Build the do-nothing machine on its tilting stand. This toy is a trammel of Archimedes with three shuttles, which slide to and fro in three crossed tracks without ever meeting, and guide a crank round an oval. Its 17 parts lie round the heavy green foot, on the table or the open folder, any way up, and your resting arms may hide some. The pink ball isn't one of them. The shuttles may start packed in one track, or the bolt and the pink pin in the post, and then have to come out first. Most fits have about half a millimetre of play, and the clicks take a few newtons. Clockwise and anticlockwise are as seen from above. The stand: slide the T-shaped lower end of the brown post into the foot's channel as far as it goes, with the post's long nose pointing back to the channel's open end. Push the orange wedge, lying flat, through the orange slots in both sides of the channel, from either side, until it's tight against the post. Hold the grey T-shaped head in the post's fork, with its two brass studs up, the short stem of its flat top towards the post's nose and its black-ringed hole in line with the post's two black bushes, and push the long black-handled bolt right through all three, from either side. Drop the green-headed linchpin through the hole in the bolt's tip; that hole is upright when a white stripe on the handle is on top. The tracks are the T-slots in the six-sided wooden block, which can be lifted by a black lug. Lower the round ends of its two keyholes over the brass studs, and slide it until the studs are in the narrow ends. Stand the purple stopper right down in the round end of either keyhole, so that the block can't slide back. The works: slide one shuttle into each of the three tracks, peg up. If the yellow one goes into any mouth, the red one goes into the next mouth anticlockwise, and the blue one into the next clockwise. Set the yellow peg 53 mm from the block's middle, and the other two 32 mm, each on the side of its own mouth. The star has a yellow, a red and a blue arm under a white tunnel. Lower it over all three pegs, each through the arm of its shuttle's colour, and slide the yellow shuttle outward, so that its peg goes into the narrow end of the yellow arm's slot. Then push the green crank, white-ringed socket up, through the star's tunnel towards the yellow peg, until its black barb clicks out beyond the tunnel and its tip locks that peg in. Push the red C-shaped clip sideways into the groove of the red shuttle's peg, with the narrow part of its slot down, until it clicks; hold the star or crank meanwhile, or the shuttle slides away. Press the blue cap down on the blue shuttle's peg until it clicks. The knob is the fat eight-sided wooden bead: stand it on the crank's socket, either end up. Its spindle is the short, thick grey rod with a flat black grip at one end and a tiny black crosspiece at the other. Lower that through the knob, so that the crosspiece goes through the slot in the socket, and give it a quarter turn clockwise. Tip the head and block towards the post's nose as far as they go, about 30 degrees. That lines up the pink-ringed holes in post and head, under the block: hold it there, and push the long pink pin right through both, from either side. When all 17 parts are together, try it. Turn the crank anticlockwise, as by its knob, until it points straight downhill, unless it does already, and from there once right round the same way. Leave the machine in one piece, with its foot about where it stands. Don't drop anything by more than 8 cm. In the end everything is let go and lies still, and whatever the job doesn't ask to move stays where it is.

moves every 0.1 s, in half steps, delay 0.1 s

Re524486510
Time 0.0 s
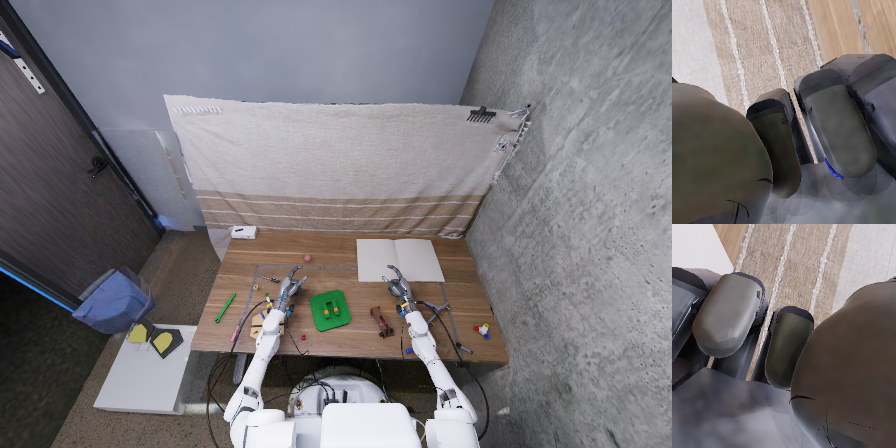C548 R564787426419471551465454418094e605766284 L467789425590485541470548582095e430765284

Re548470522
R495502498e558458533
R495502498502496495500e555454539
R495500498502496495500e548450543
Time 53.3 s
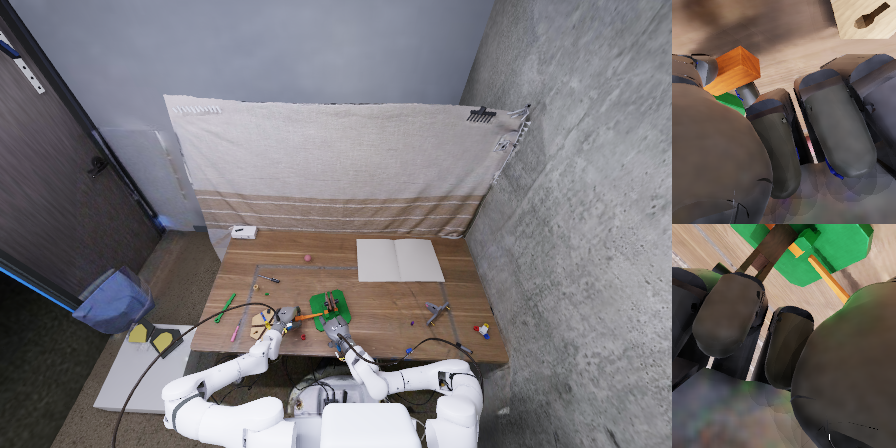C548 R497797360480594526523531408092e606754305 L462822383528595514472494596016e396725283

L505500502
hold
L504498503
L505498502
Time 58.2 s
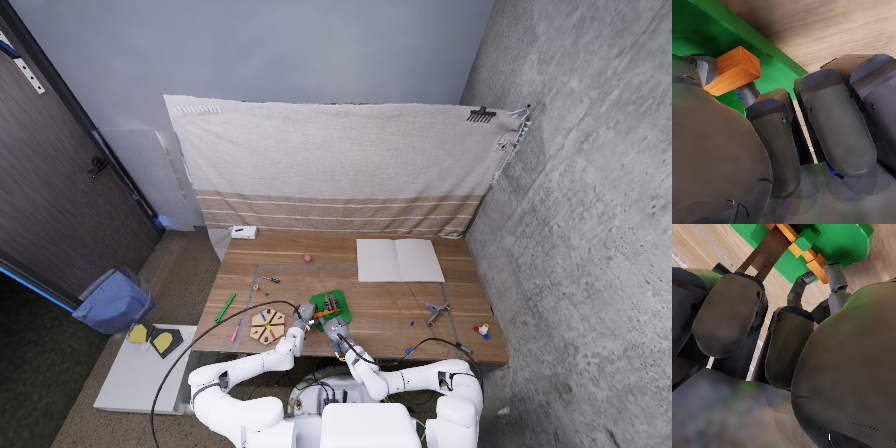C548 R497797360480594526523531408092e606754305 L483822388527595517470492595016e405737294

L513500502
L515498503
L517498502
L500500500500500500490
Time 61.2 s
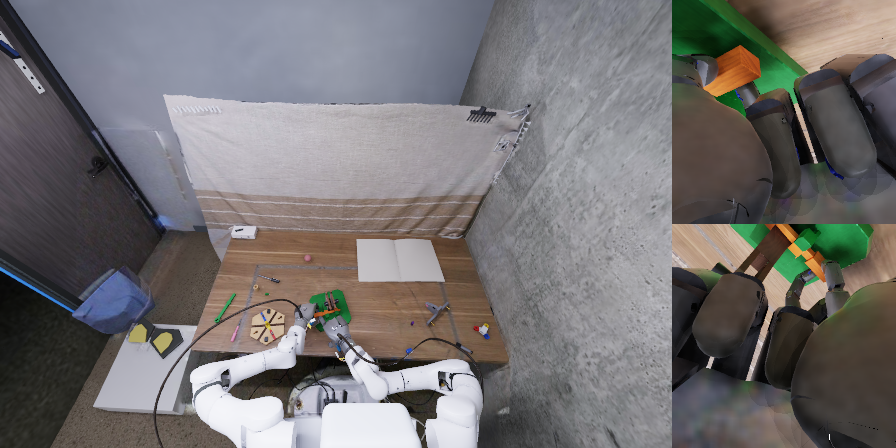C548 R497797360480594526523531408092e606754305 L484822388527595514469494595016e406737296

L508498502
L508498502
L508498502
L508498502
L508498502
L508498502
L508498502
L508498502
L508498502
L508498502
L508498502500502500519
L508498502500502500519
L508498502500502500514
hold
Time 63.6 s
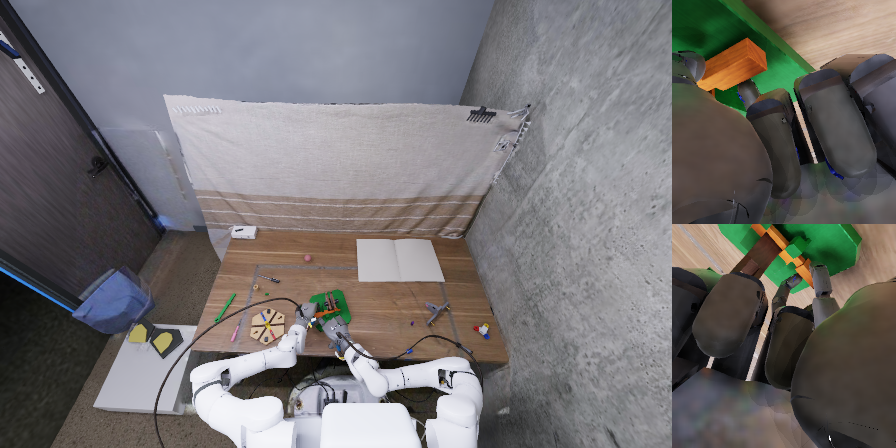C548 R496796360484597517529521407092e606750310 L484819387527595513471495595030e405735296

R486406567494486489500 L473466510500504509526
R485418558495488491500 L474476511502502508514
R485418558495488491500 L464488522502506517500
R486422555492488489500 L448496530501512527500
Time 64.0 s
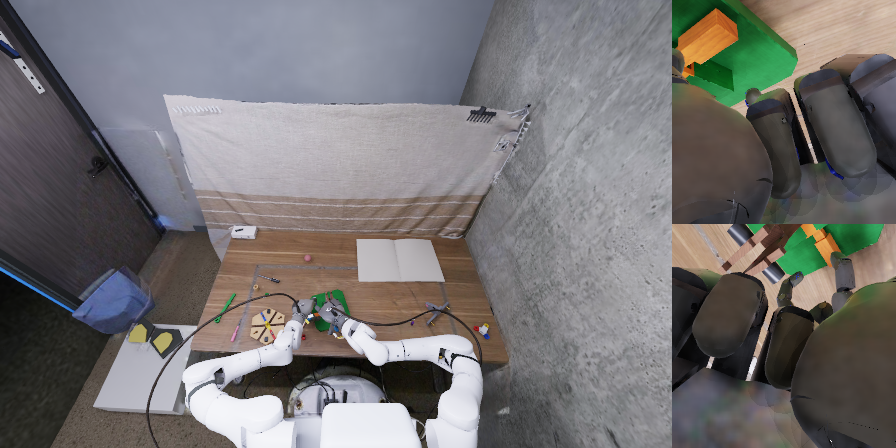C548 R494784369490599507539510409092e605738321 L480814390520597513475492596055e402731296

R489434547499492494500 L456496528500508521500
R492458532 L452498530501508522500
R498488508 L445502536500514530500
R496496502 L454500529500508521500
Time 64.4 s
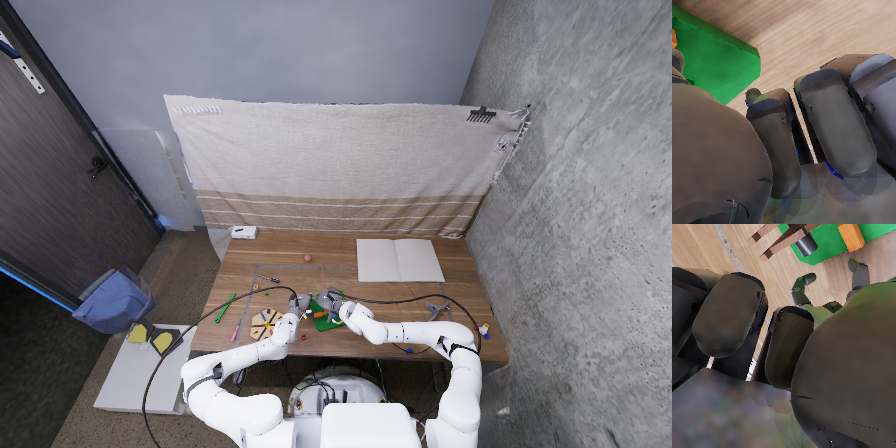C548 R493776374493600506542508410092e604731326 L471814396503599512486489598055e402727298

R496496502 L453498532502508521500
R496496502e499486507 L446500535502514529500
R496496500e499486507 L456500528500508521500
L457498530500508521500
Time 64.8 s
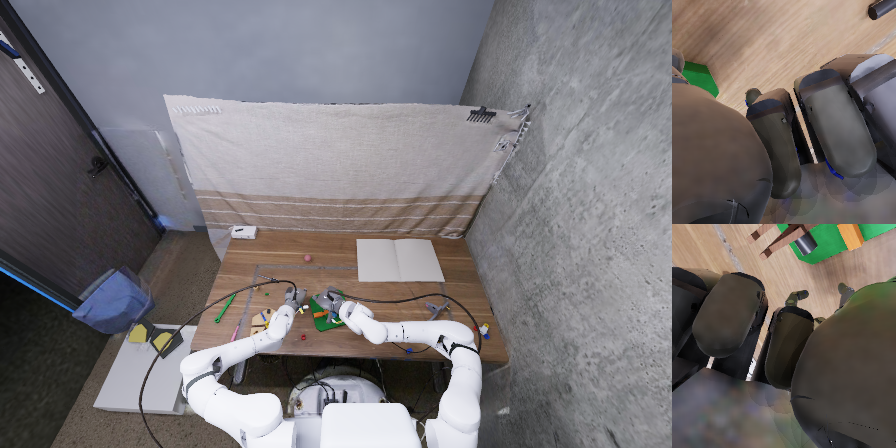C548 R493775375493600506542508410092e604730327 L461814402489599513494486599055e402723301

L451502535500514530500
L459500529501510522500
L457498530501510522500
L451500535502514529500
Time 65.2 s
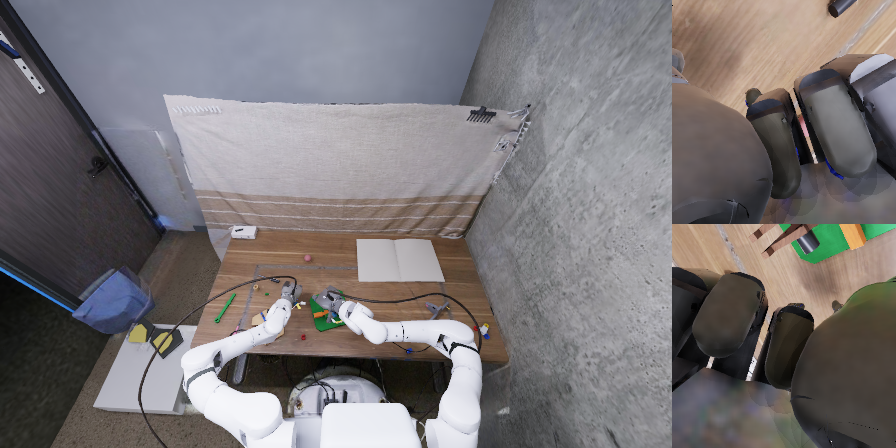C548 R493775375493600506543508410092e604730327 L454814407473595514505487599055e403721303

L459498529501508520500
L457500530500508521500
L449502536500514530500
L459500529500508521500
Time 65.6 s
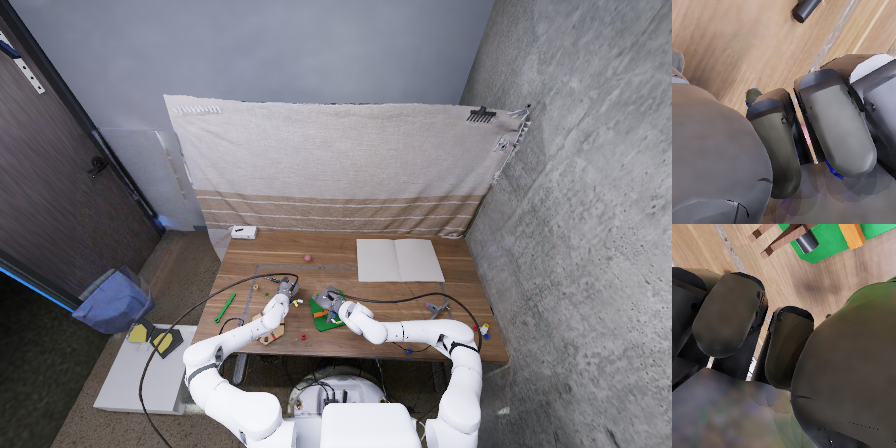C548 R493775375493600506543508410092e604729327 L444814414457589518516488598055e404719306

Re501488506 L458500527500508521500
Re501488506 L452500533501514527500
R504500503 L459500529501510522500
R504500503 L463500524500506518500
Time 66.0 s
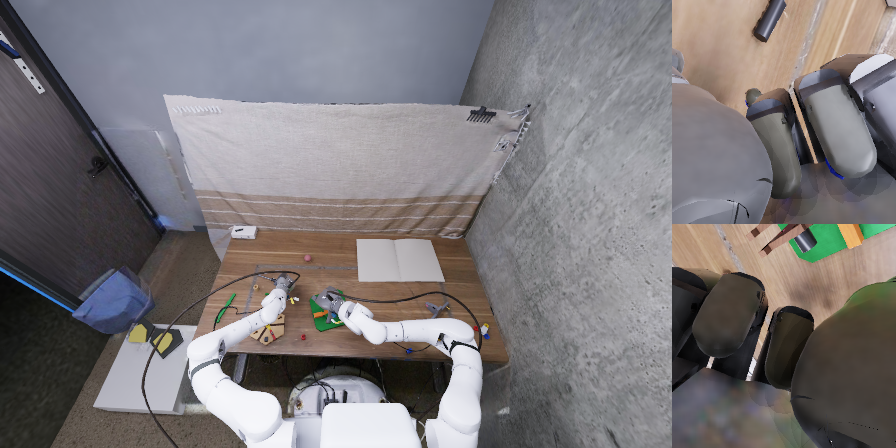C548 R493775374493600506543509410092e604728328 L436814419446581522525491596055e406718310

L468502524500508518500
L465500523500508518500
L471500518500506513500
L481500515499506512500
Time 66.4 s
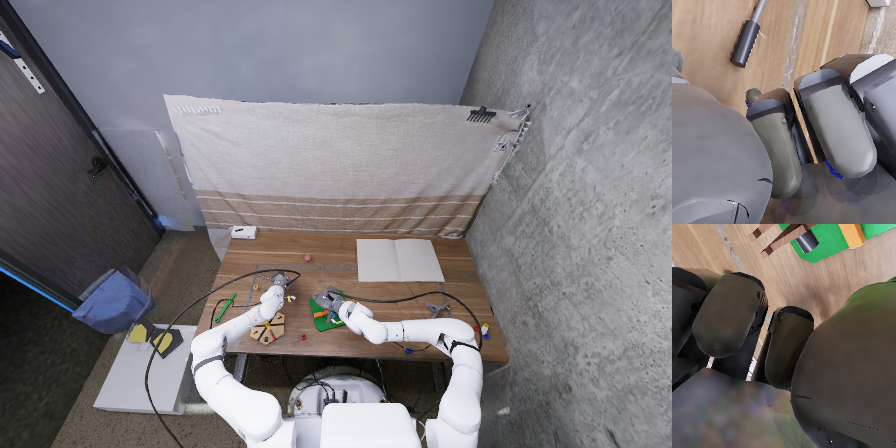C548 R493775375493600506543509410092e604728328 L430815423438574525531494595055e408717312

L484500513500504509500
L488500511499504507500
L487500509499504507500
L489500508501504506500
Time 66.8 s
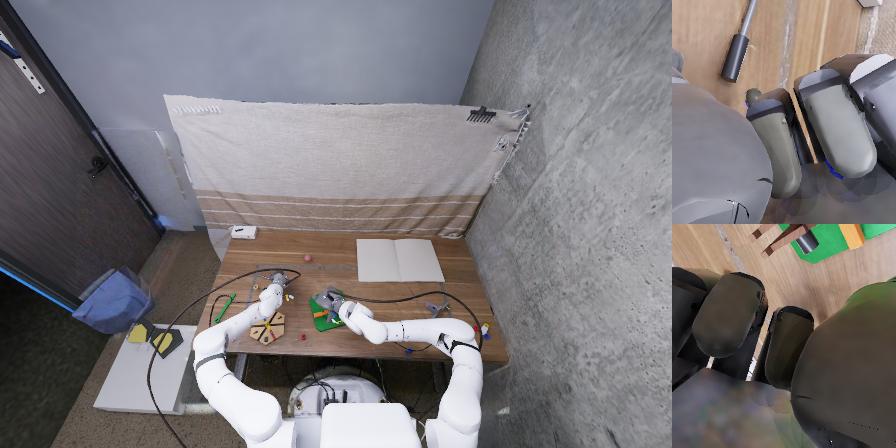C548 R493775375493600506543508410092e604728328 L427815426434570526534496594055e409717313

L489500508501504506500
L490500507501502506500
L496500505
hold
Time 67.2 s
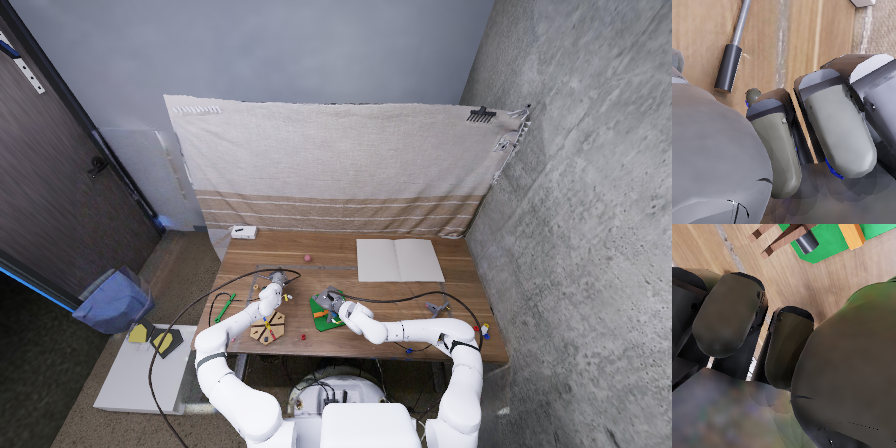C548 R493775375493600506543508410092e604728328 L425815427432568528536497593055e410717314

hold
hold
L504516516500500500475
L509530534500500500475
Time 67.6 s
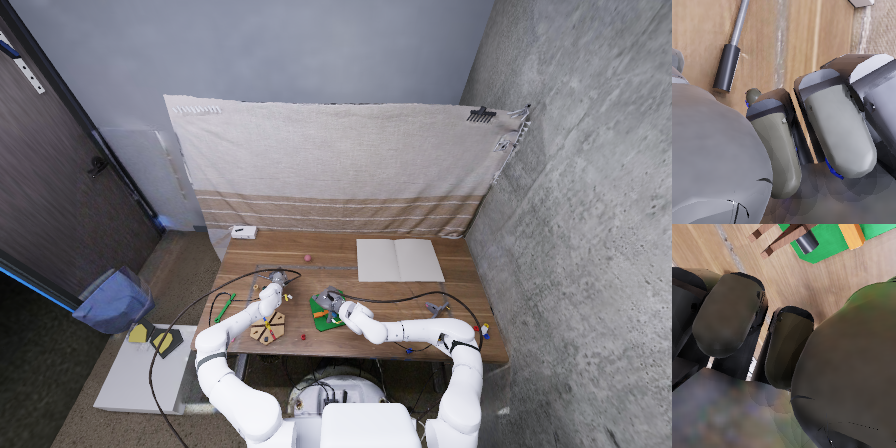C548 R493775375493600506543508410092e604728328 L425816428432567528535497593043e412718316

L514538538500500500490
L509534534
L505526522
L495522516
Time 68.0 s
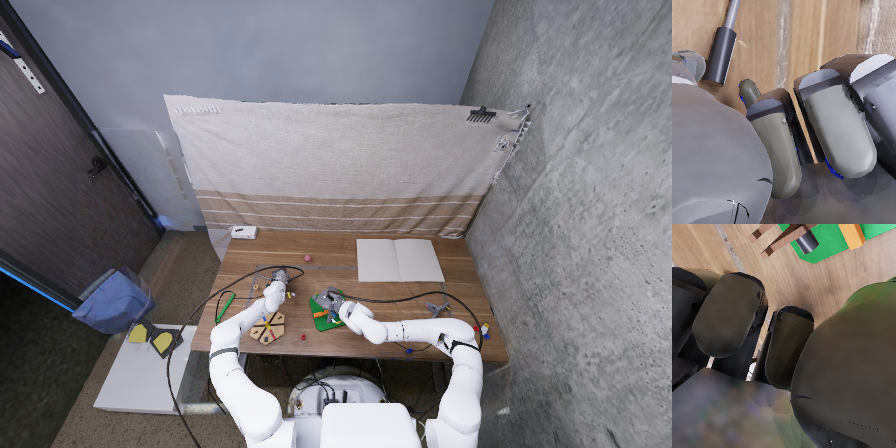C548 R493775375493600506543508410092e604728328 L427822435431567528536497593031e419722320

L491520514
L490518510
L495512507
L496510505
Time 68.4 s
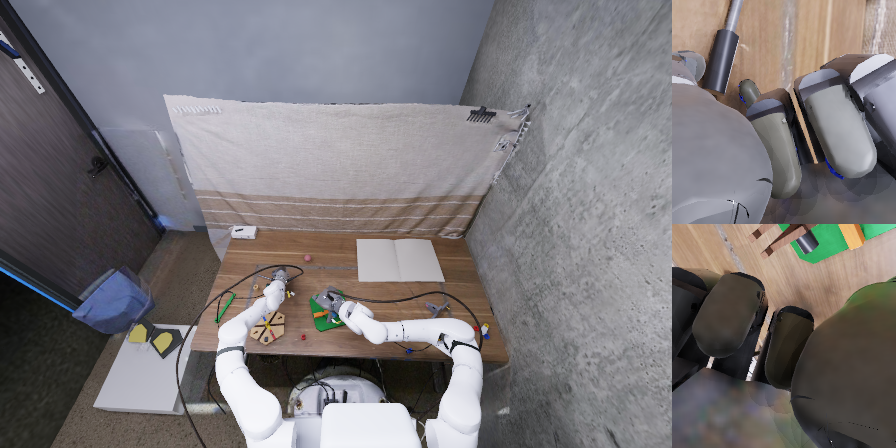C548 R493775375493600506543508410092e604728328 L425825437431567528536497593031e422724322

L495510503
L492510502
L495508503
L495506503
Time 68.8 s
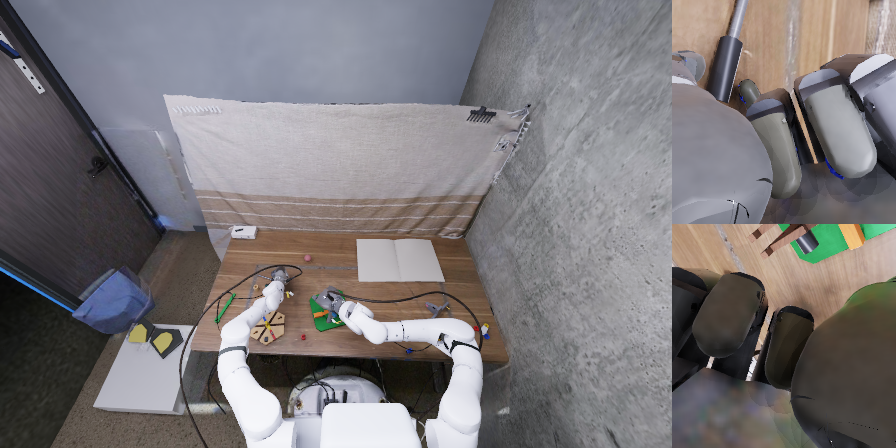C548 R493775375493600506543508410092e604728328 L423827437431567528536497593031e424726323

L495508503
L496506502
hold
L504500500
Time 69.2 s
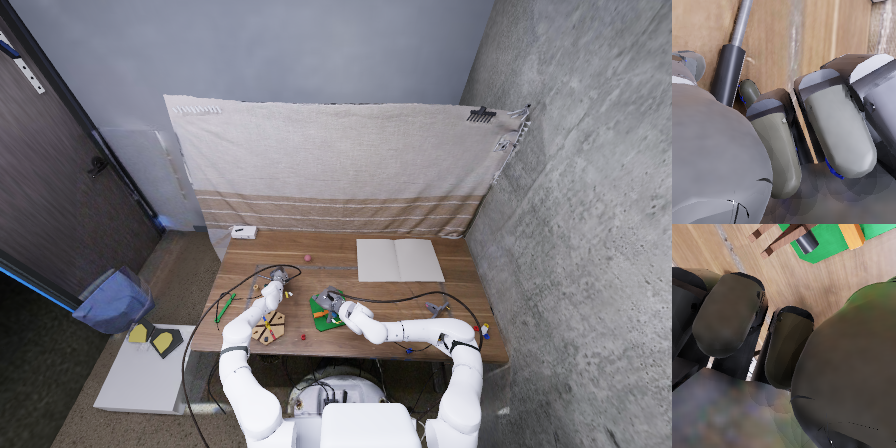C548 R493775375493600506543508410092e604728328 L422828438431567528535497593031e425726323

L504500500
hold
hold
hold
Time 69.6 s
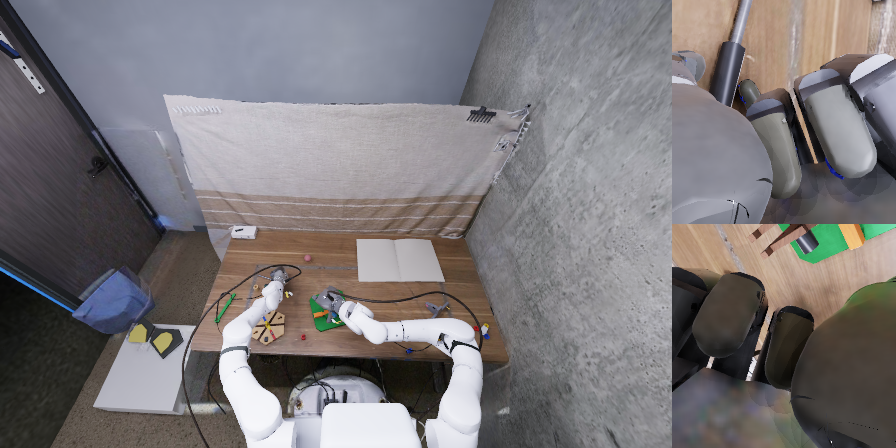C548 R493775375493600506543508410092e604728328 L423828438432567528535497593031e425726323

L500500500499500498468
L500500500499500498468
L496498502500500500489
L496498502500500500489
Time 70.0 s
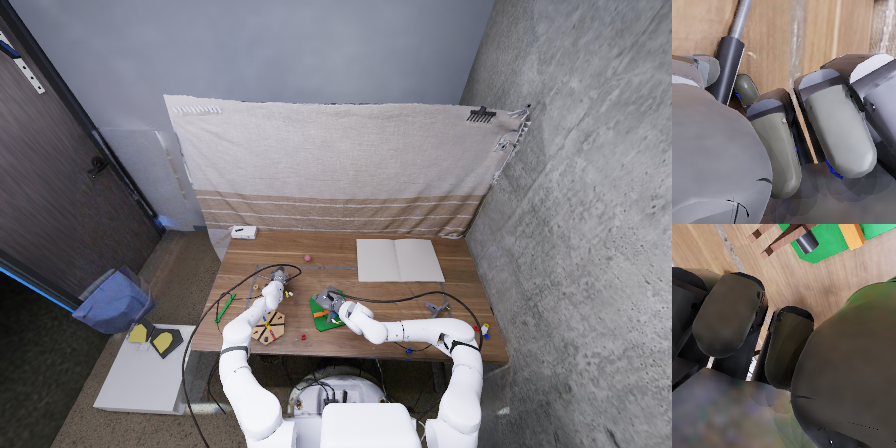C548 R493775375493600506543508410092e604728328 L423828438432568528536497593014e425726323

L498498501500500500489
hold
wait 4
L499476498
L499454498
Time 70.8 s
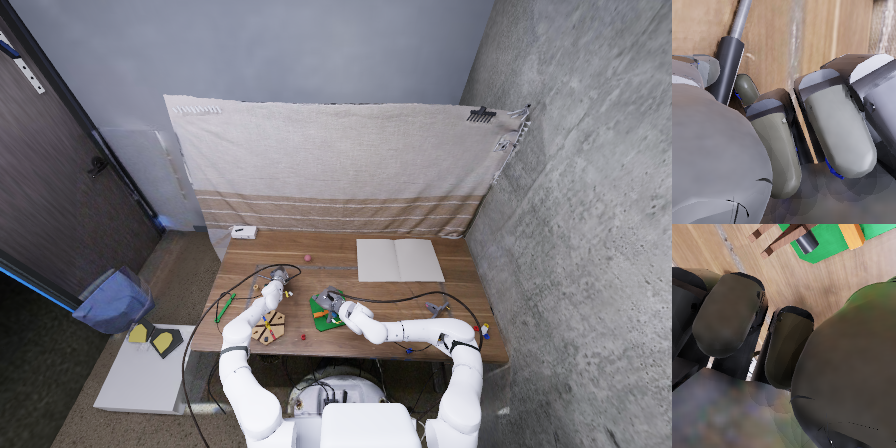C548 R493775375493600506543508410092e604728328 L423827437432568528535497593014e423725322

L500442500499500494490
L507448496497500486490
L509454491496498475490
L510458488496498466490
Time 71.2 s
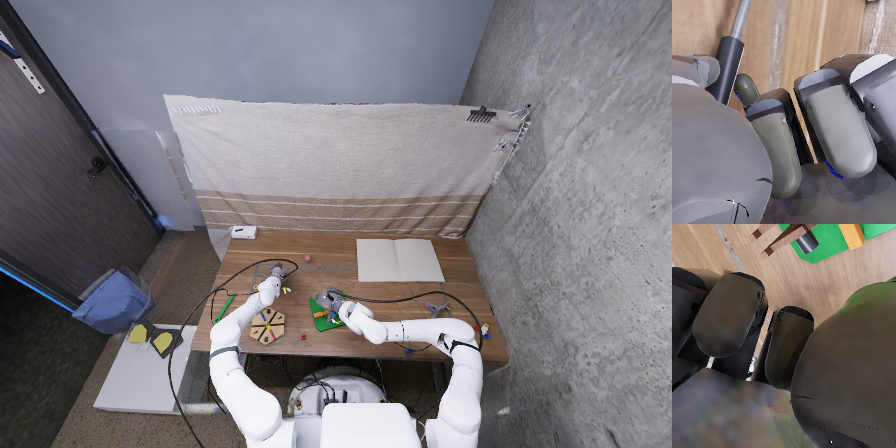C548 R493775375493600506543508410092e604728328 L424817436439575525534496594014e416719320

L507462487495498462490
L506466486495498462490
L505468484494496463490
L503472485494494463490
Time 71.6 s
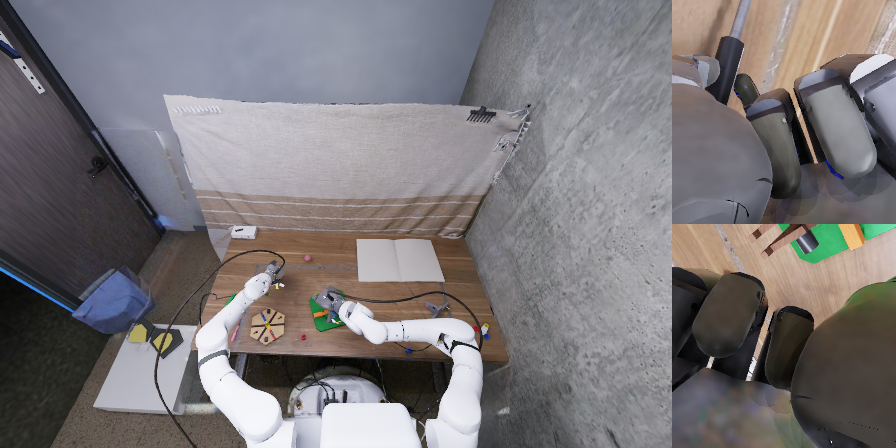C548 R493775375493600506543508410092e604728328 L427811432462590520531492595014e411715316

L501472486494494463490
L502476483494494463490
L501480481492492464490
L501482481492490464490
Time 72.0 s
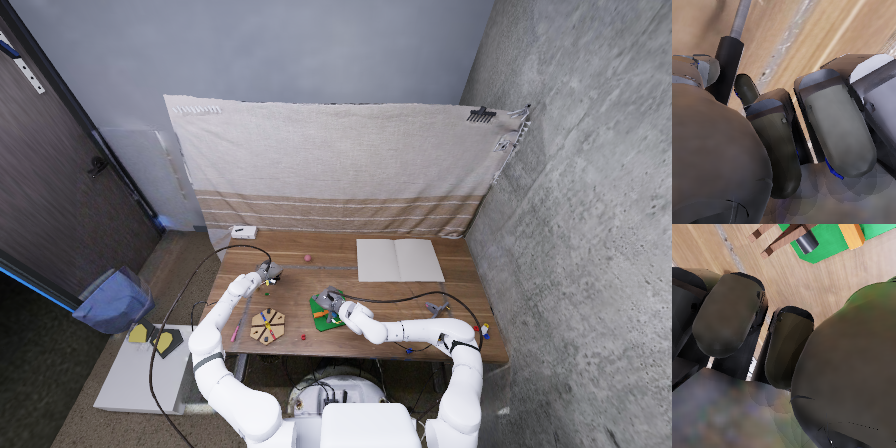C548 R493775375493600506543508410092e604728328 L429806428488598514525489596014e408714314

L502482483492490464490
L501484481492490464490
L501486481492490464490
L508488480492490464490
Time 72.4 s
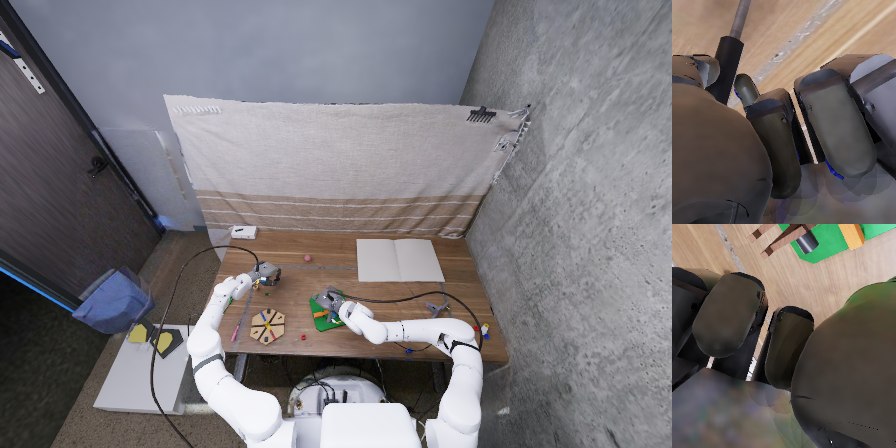C548 R493775375493600506543508410092e604728328 L431802424514599509515489598014e408716313

L509490479493488465490
L508494477491488466490
L507494476490488464490
L506494477490486464490
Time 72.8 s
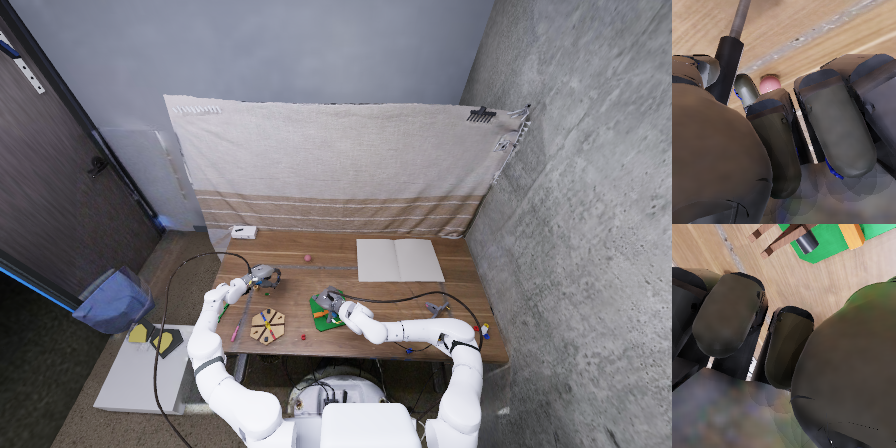C548 R493775375493600506543508410092e604728328 L433798421539592506503492600014e408720311

L512496476488486465490
L508498473488488465490
L510496472489486467490
L509498475489484467490
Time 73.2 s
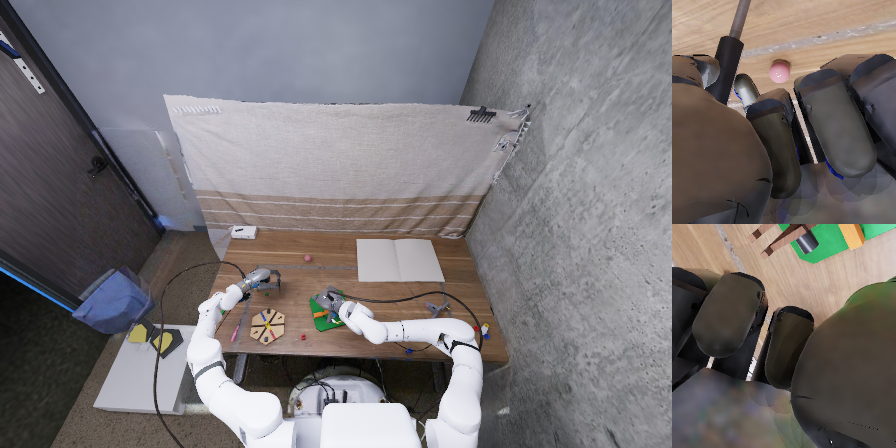C548 R493775375493600506543508410092e604728328 L435795417560580506492499600014e406723307

L514498470488486465490
L515502469487486466490
L515500469487484466490
L516500471488484468490
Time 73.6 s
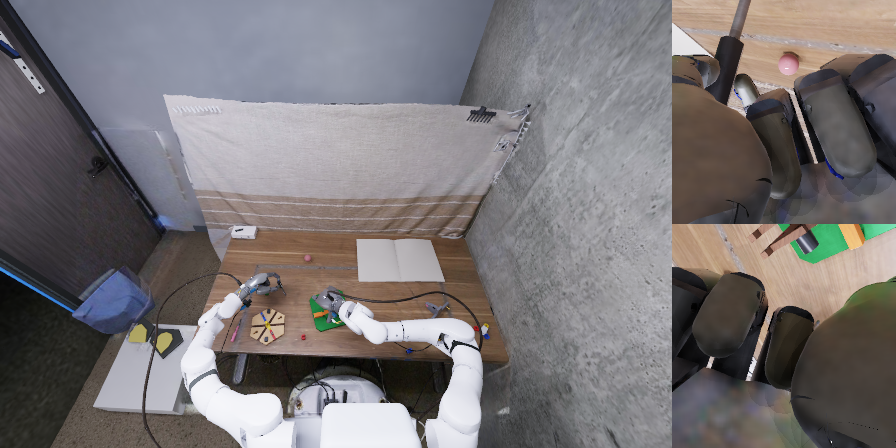C548 R493775375493600506543508410092e604728328 L437792413578563509481510598014e403725300

L517504468486484469490
L515502469485482467490
L515502469485482467490
L519504467486482469490
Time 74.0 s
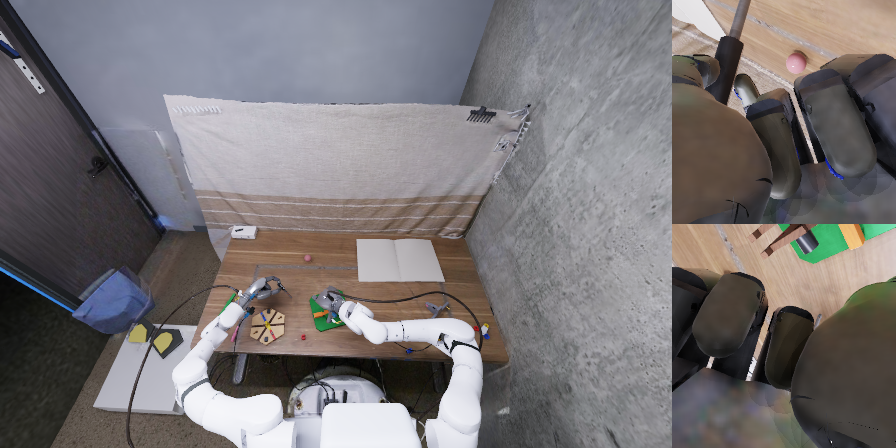C548 R493775375493600506543508410092e604728328 L439791409588544515472524593014e399724293

L520504469484482470490
L519504467484482470490
L520502469484480470490
L519504467484480470490
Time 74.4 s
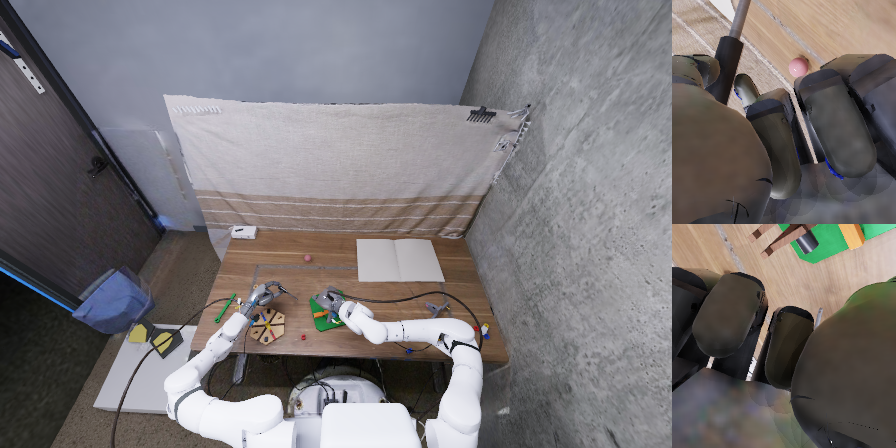C548 R493775375493600506543508410092e604728328 L441790404593526526466540585014e396723287

L521504466484480470490
L521504466484480470490
L522506468482480471490
L522506468482480471490
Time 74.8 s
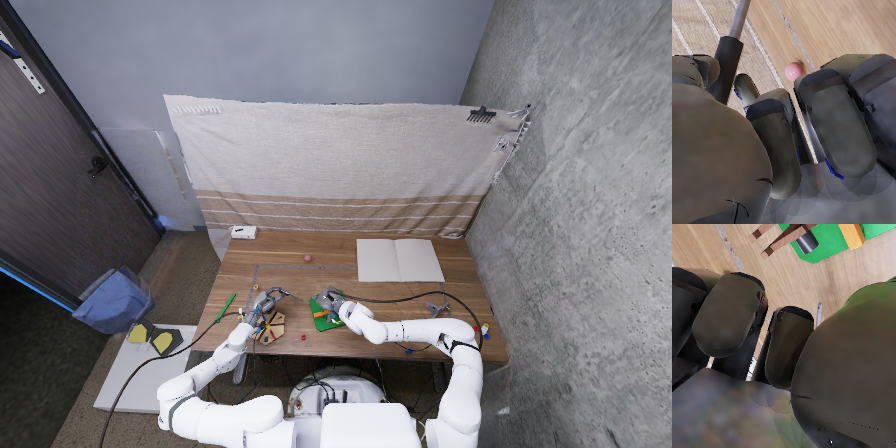C548 R493775375493600506543508410092e604728328 L444789399592510538463556574014e394721281

L522506468482480471490
L522506465482480471490
L522504465480480472490
L523504467480480472490
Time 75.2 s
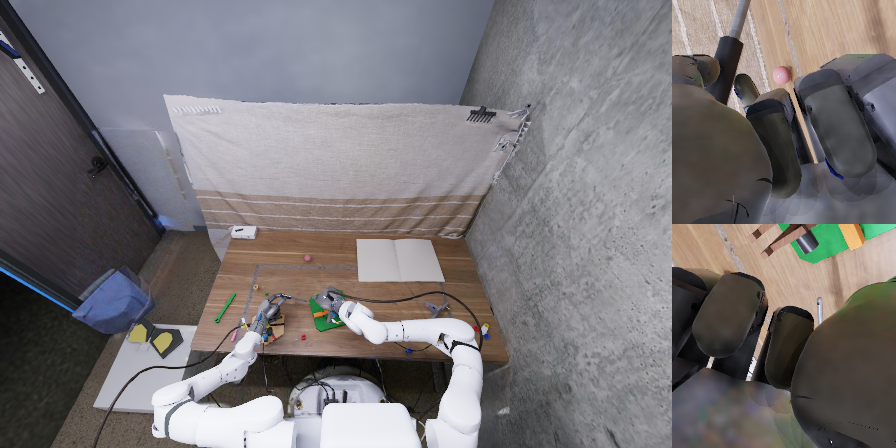C548 R493775375493600506543508410092e604728328 L447790394585497552465572561014e393720278

L522506468480478472490
L523508467480478472490
L524510464480480472490
L524510464481480474490
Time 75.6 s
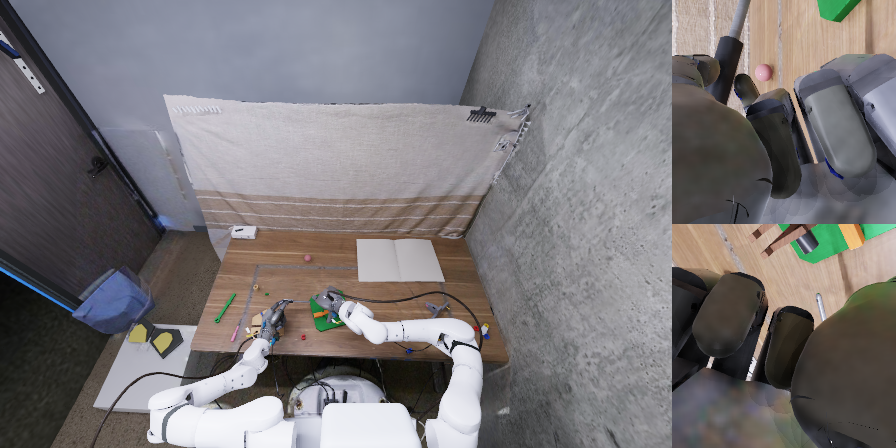C548 R493775375493600506543508410092e604728328 L450791389574489566472585545014e392719275

L522512465480480475490
L522514465479480473490
L523516467481482474490
L524520469486486474490
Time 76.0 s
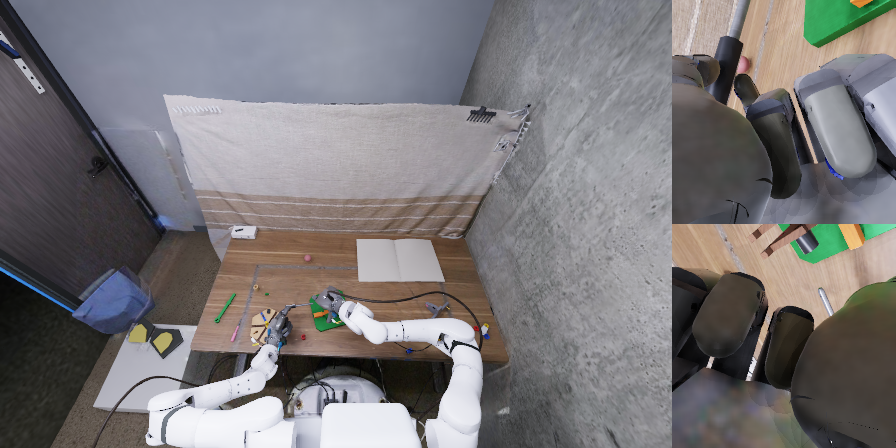C548 R493775375493600506543508410092e604728328 L452793383561487578483594529014e392720274

L532520479491492480490
L533514489495498487490
L527508495496500493490
L521504500
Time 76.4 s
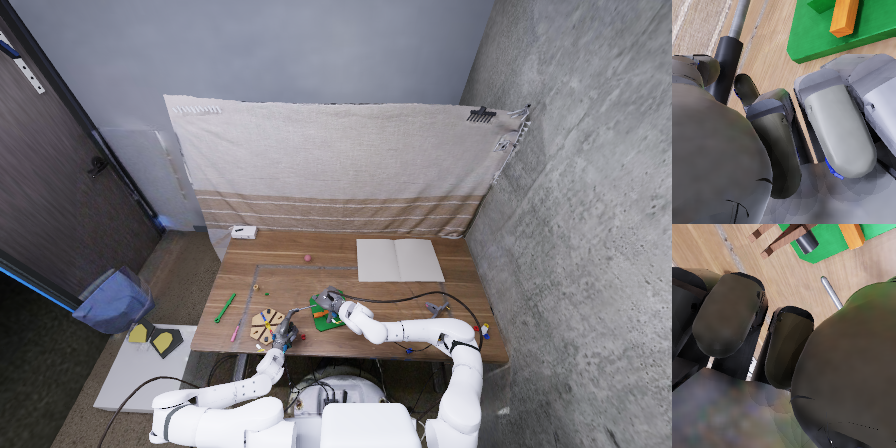C548 R493775375493600506543508410092e604728328 L457796380557485581492597524014e393722276

L522502502
L522500502
L520500503
L518500504
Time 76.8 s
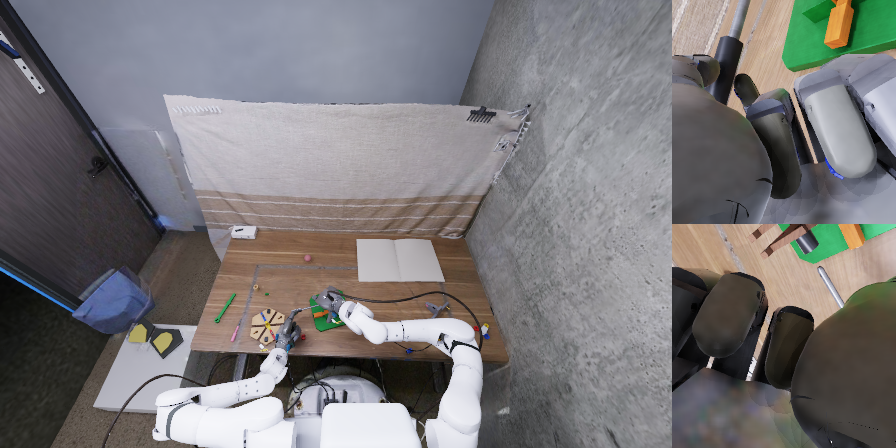C548 R493775375493600506543508410092e604728328 L460796381556485581492597524014e394724277

L516500505
L511500503
L507500501
hold
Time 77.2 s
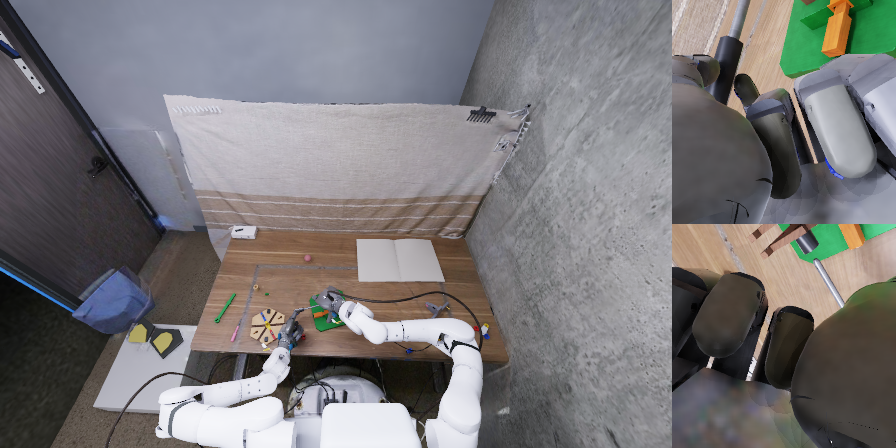C548 R493775375493600506543508410092e604728328 L462796381557485581492597524014e394725278

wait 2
L508500498
L514500497501502497490
L516502496
L510502497
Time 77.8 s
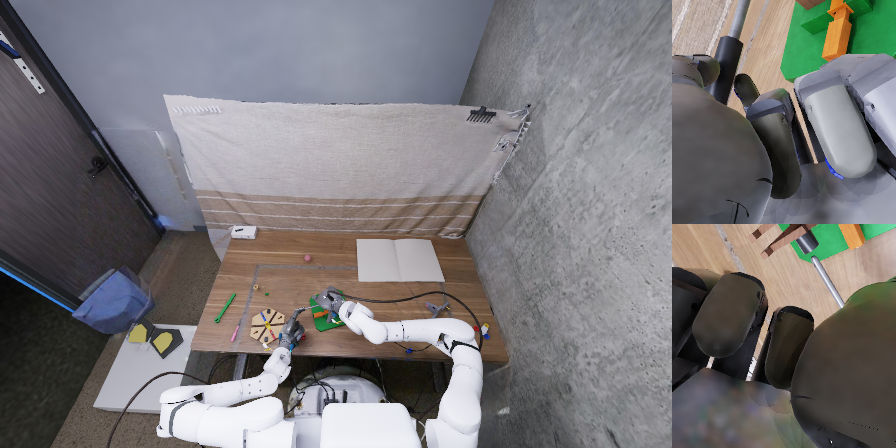C548 R493775375493600506543508410092e604728328 L464796381557484580493597525014e394726278

L504502498
hold
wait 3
L504502500
L507502501
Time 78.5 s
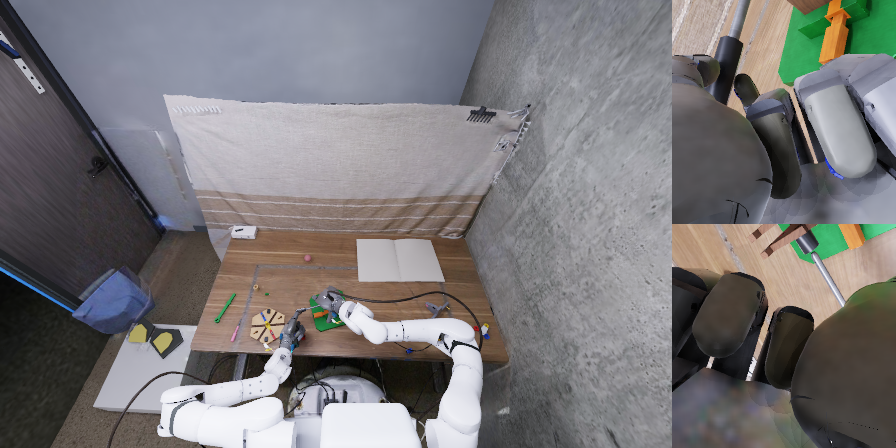C548 R493775375493600506543508410092e604728328 L464796381557484580493597524014e395726279

L511502503
L511502503
L513500502
L514498504
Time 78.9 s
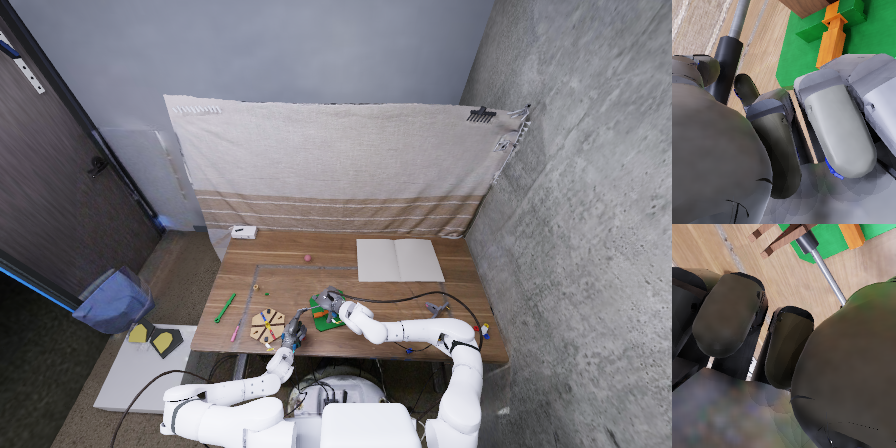C548 R493775375493600506543508410092e604728328 L466797381557484581493597524014e395727280

L510500502
L504498503
hold
hold
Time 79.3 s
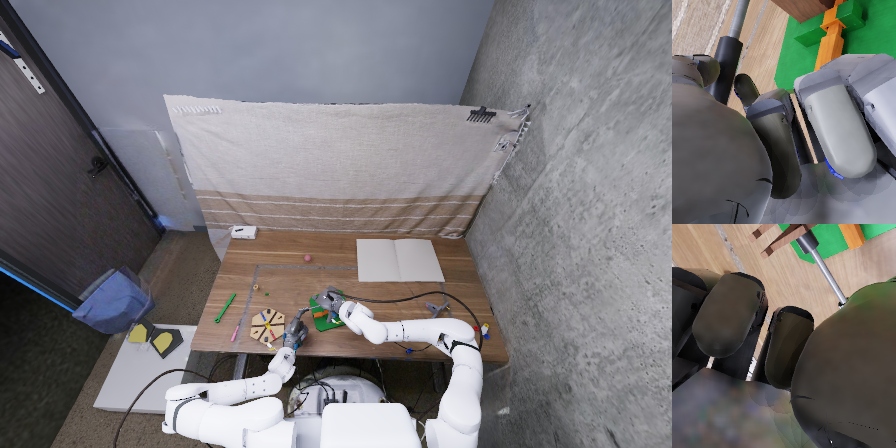C548 R493775375493600506543508410092e604728328 L467797382557484581493597524014e396728281

L506498503502502499490
L512498505
L514498506
L514498506500502500490
L510496506
